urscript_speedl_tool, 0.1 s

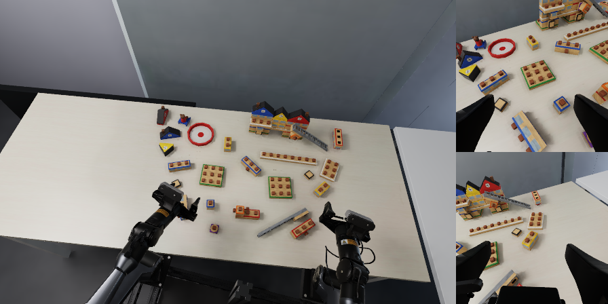R 402 854 285, 24 39 89, 91 22 -34, 97. L -129 878 353, 37 53 76, 87 7 -48, 97. Camera 1056, 2 86 51, 100 -3 0

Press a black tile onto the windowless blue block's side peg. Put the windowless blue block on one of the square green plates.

speedl(in_tool([0.006, -0.008, 0.038, 0.00, -0.31, -0.15]), a=5) # right
rq_move(0) # right
speedl(in_tool([0.048, 0.031, 0.074, -0.15, -0.28, 0.05]), a=5) # left
rq_move(0) # left
